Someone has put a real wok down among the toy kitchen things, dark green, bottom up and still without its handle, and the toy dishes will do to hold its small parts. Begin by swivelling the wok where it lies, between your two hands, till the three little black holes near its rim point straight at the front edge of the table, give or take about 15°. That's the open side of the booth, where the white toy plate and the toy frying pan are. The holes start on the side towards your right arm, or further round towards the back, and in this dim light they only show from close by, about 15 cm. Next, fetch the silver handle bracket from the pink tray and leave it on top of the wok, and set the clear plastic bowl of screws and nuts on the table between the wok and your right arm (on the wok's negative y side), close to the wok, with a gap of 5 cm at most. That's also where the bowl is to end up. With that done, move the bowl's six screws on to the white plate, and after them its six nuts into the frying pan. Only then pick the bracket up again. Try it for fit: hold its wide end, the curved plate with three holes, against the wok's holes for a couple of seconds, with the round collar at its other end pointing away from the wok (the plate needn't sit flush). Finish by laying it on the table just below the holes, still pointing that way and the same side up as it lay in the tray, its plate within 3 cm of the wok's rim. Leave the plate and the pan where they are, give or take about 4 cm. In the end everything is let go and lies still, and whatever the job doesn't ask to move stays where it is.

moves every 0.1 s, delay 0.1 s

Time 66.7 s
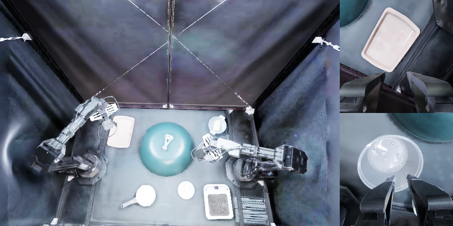C564 R565783327491598518452480586017 L418758363500600502589499546035

R499507500
R500502500
hold
hold
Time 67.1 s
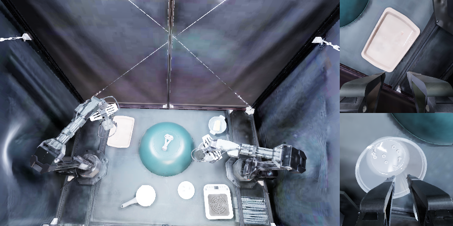C564 R565786327490598517452480585017 L418758363500600502589499546035

hold
R500506502
R500512503500501499500
R500524505
R500534507
R498537509
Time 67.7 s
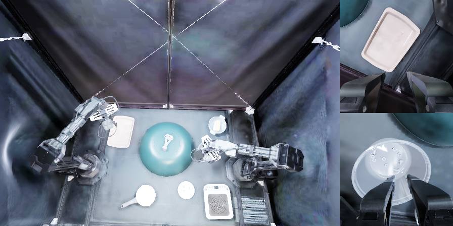C564 R565792328491598517452481585017 L418758363500600502589499546035

R497537509
R498527506
R498517504
R499509503
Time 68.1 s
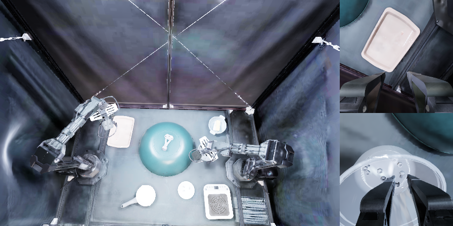C564 R565803330491598517452481586017 L418758363500600502589499546035

R500507503
R501504502500501500495
R501502501500501500495
R502502501500501499494
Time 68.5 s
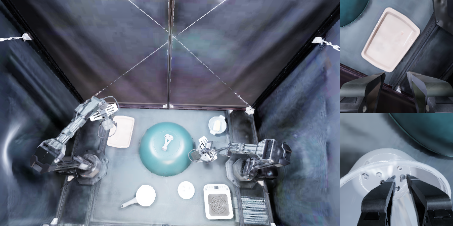C564 R564805331491598517452480585014 L418758363500600502589499546035

R502501501500501499495
R502501501500501499495
R502501500500501500495
R502501500500501500495
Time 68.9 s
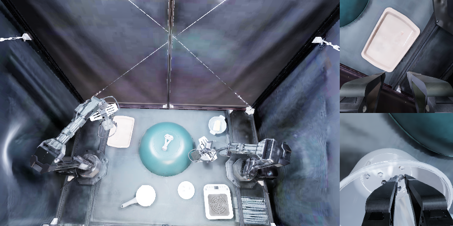C564 R564806331491598517452480586008 L418758363500600502589499546035

R501501501500501500495
R501501501500500500506
hold
R502501501
R502501501
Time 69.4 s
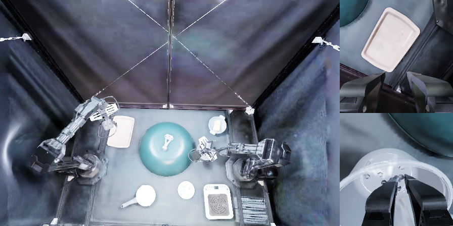C564 R564806331491598518452480586008 L418758363500600502589499546035

hold
R502501500
R502501500
R502501500
hold
R502501500
hold
R502493499
R503485498
R505460493
R504438490
R497434481500502502500
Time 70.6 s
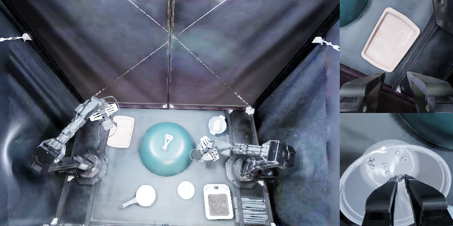C564 R567799329493598517453482586008 L418758363500600502589499546035

R491440472500503502500
R478467453497508501500
R467489439495512501500
R461505429494514500500
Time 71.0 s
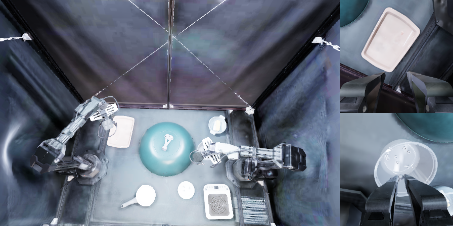C564 R564784318496599515462484591008 L418758363500600502589499546035

R459509427494514500500
R458510426494514500500
R458510426493515500500
R458511424493516501500
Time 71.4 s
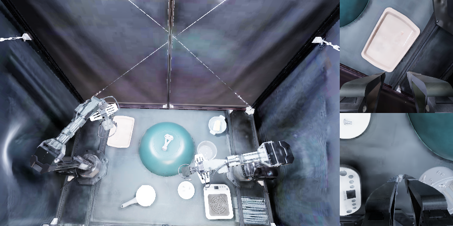C564 R551789293500600509481491598008 L418758363500600502589499546035

R458510424493516501500
R467517440494511501500
R476523457495507502500
R484525477497503503500
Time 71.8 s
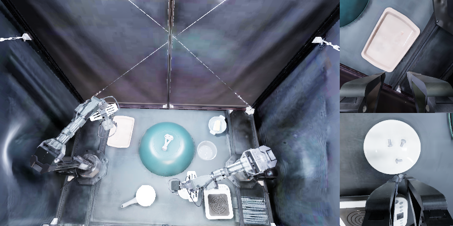C564 R540797271503600503500497600008 L418758363500600502589499546035

R489524488498501503500
R494516493
R497510495
R499503496500500502514
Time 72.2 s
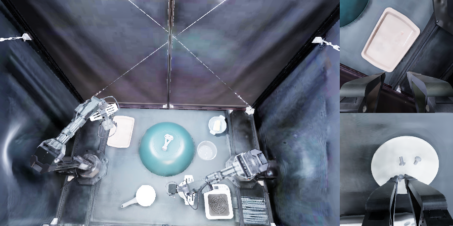C564 R537805268502600501502499600008 L418758363500600502589499546035

R499501497500499501505
R499499496
R500499496
R500500496
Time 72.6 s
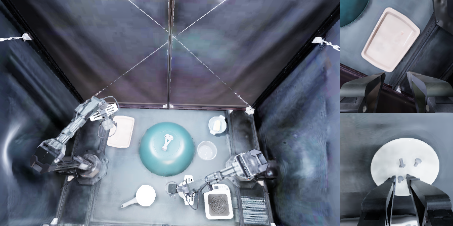C564 R536806268502600501503499600014 L418758363500600502589499546035

R500499496
R500499497
R500499496
R500499496
R500499496
R500491496
R500483496
R502466501500496501500
R501450504500494502500
R508448524500482502500
